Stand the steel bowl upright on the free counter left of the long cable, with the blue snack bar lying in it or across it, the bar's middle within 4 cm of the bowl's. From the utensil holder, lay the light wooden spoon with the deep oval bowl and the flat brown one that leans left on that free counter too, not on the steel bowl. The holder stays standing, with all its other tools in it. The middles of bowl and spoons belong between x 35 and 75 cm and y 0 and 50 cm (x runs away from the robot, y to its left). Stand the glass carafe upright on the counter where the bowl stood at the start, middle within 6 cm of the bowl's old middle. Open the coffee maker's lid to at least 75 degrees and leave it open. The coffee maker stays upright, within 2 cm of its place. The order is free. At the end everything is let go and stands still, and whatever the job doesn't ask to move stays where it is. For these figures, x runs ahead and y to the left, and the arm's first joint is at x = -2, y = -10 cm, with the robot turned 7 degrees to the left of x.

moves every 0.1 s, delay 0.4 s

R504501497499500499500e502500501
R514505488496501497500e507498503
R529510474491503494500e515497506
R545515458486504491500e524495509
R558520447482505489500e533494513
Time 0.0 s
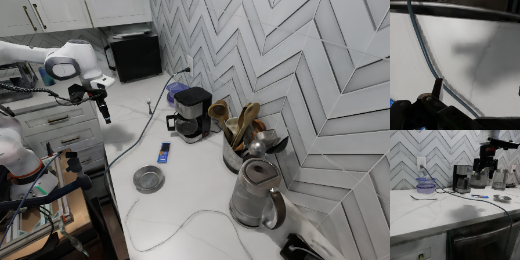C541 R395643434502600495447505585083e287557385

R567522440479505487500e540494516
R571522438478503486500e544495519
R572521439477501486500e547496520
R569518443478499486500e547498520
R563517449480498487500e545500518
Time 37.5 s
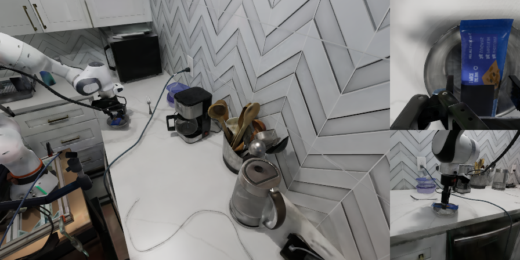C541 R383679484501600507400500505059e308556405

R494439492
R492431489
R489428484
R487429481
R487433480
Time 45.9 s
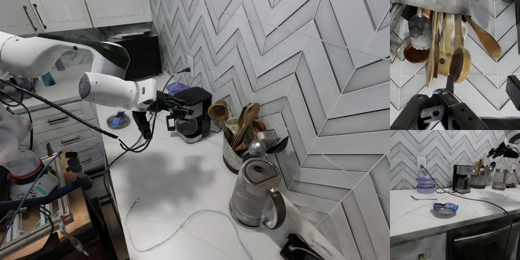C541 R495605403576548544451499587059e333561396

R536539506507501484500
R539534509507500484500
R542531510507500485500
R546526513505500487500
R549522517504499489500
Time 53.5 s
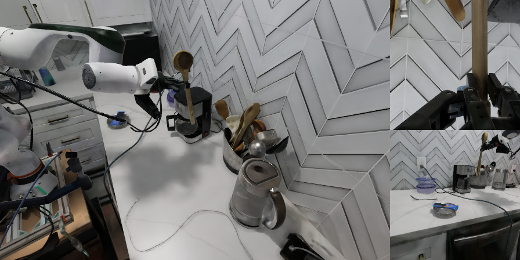C541 R491590425572539558436504577016e328559398

R452507527490490508490
R453507527490490507490
R455509527489490506490
R457510527489490505490
R458511528489490505490
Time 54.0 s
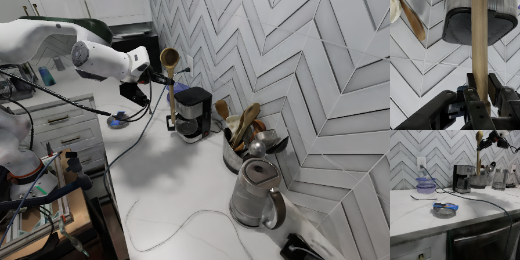C541 R475593435558555560425506566016e318556398

R459512528489489505490
R460513528489489504490
R461512528489489504490
R462512528489489504490
R462512529489489504490
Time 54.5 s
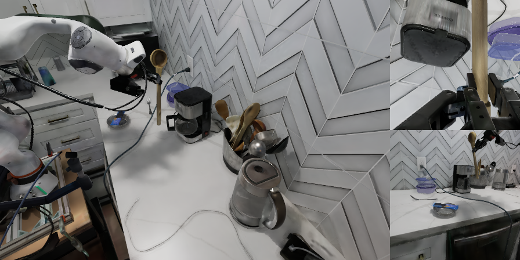C541 R460599446543570558415508553016e312555399

R463512529489489503490
R463512529489489503490
R463512529489489503490
R463511529490489504490
R464512529490489503490
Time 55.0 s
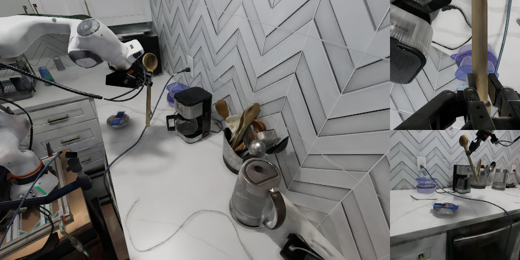C541 R446607457528581551407509537016e309555400

R465513530489489503490
R467513530489489502490
R469515532489490501490
R471516533489490501490
R473518534489490500490
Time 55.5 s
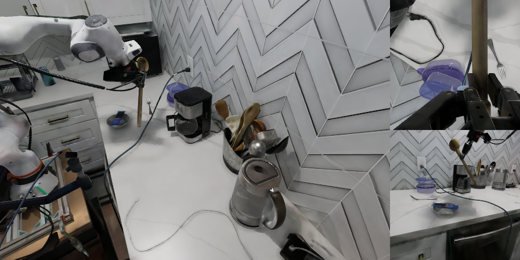C541 R432615468515590541402507520016e308555402

R475520535489490500490
R477521535489490499490
R478521536490490499490
R480522537490490498490
R481522538490490497490
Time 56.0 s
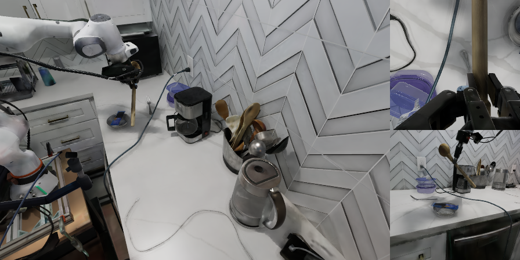C541 R420623478507596526400506505016e308555404

R483522538490490497490
R485523540490491496490
R487523542490491495490
R489524543491491495490
R490525545491491494490
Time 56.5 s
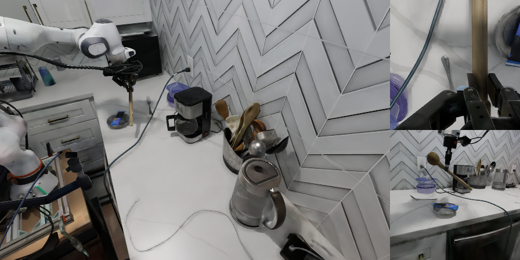C541 R410634489506599510401507490016e311556408

R491526545492491494490
R491526546492491493490
R491527546492492493490
R490528546492492493490
R489528546491492494490
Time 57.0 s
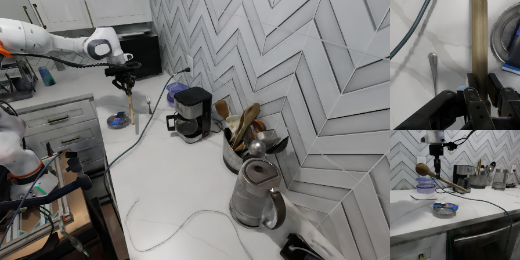C541 R404645500512599494403511476016e318558413

R489530545491492494490
R489531544491492495490
R490535541492493496490
R491538538493494496490
R493540531495496497490
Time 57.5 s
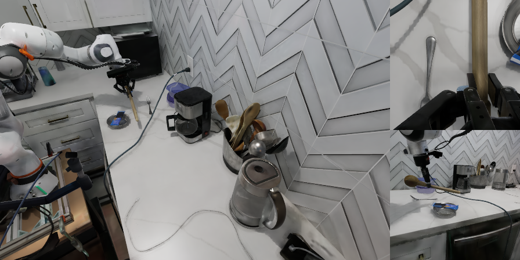C541 R399657512524595482408516463016e327563421

R495542526497497498490
R498536519
R499529515
R500519514
R500512515
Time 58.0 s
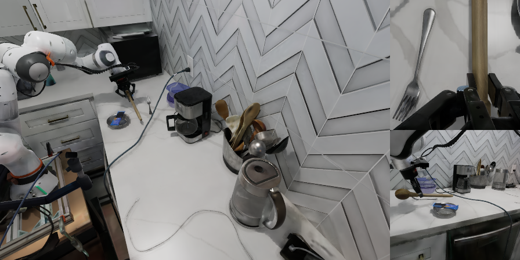C541 R396671522531591474413517454016e335571431

R499506515503499499490
R498505515503499499490
R497505514503499499490
R497505514503499500490
R497505514503499500490
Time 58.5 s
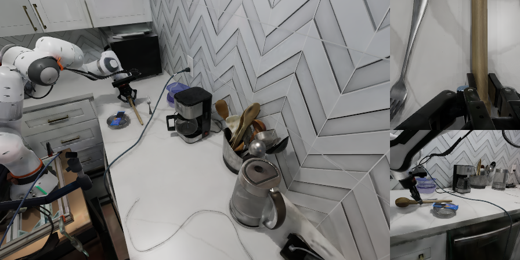C541 R396681522532590471413515453016e338575436

R497505514503499500490
R497505512503499500529
R497505509502500501529
R498505505502500501528
R499502501501501501519
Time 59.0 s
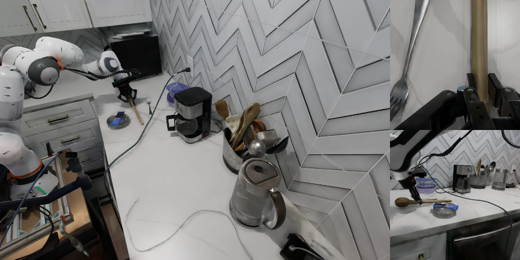C541 R396681523533590471413516453016e338575436

R501497499500501501510
R500494498
R499494498
R498496497
R497497496
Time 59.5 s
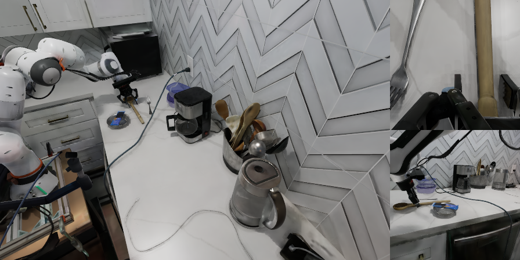C541 R395684526533591474414517452044e339577438

R498498495
R498497495
R499497496
R496488500
R493480503
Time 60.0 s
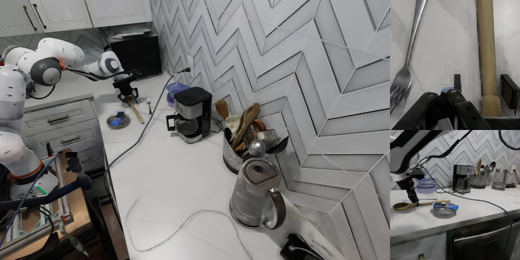C541 R396683527532591474413517454045e339577438

R488464505
R485453505499501500500
R485441498498503501500
R487434490497505503500
R490432483496507504508
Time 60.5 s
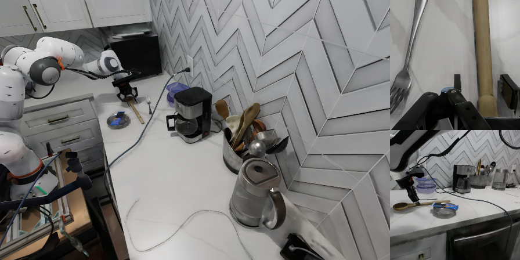C541 R395680526531591473413516454045e337576437

R492432479496508504508
R493434478496508504509
R493436478496509505500
R494437478496509505506
R495437479496509505500
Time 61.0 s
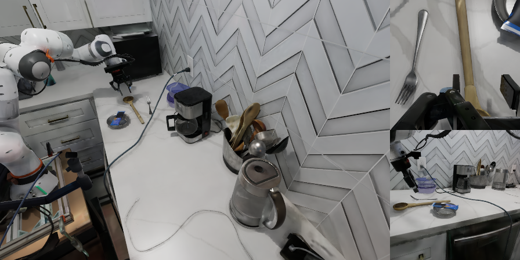C541 R389657524527591468410513459050e332571434

R497440481496509504505
R498443483496509504500
R499454487497507504500
R501463491498506504500
R504481498499504503500
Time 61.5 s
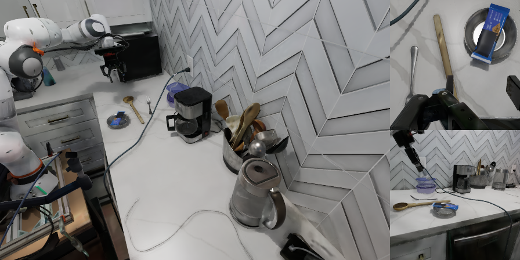C541 R385631514518590459405505470060e328568431

R507495503499503502500
R508505507
R509508507
R509508507
R509506505
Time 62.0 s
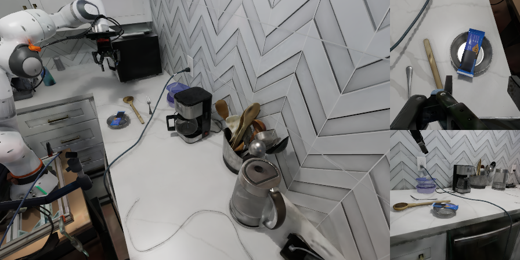C541 R382613507511589455403501477062e327568432

R508504504
R506502502
R503500501
R502498500
R501498499
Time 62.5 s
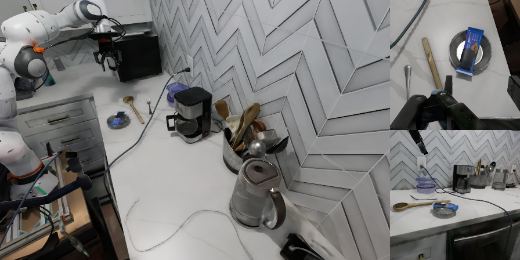C541 R383614508509589454402499478062e329570434

hold
hold
hold
hold
hold
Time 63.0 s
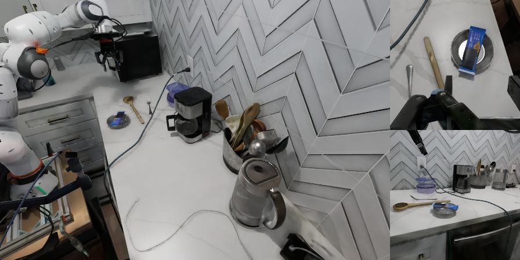C541 R384615509509588454402499479062e330571435

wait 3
R501502499501500500500e499497496
R507506499503501502500e501497494
R516511499508502505500e504496490
R527517500513504508500e508494484
R538522500520505511500e511492478
R550522497525507513500e512490471
R561519493531509512500e512488466
R572512488535513510500e510487462
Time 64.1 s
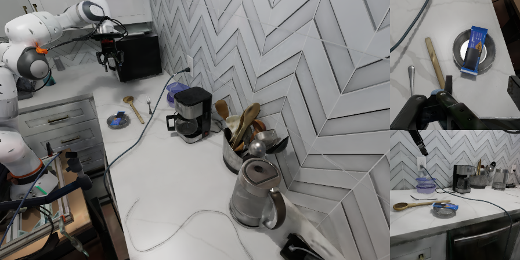C541 R386616509507589456402499481062e331571435

R584504481539517506500e507486459
R595494470541521501500e503485457
R606484455542525496500e500484456
R615474436542530491500e495484455
R619465414540534486500e491484456
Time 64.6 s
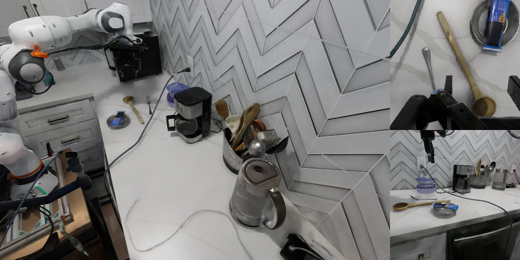C541 R409624507490599488401489493062e337570426

R580473434528525489500e489487469
R576470419525526487500e487488472
R576466404524530484500e485488473
R582461376525535480500e483488471
R556471400518526485500e485490478
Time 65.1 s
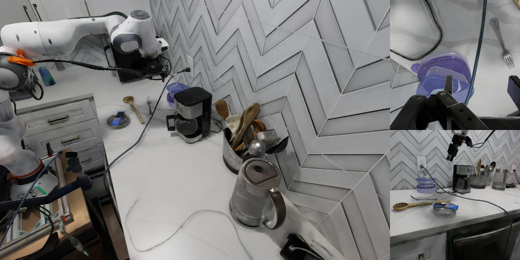C541 R454617485503592540403493525062e341566411

R545473392515526486500e484491480
R536474394513527486500e484491483
R532474390512527485500e484492484
R522479398509524487500e485493486
R511486426506517490500e487494490
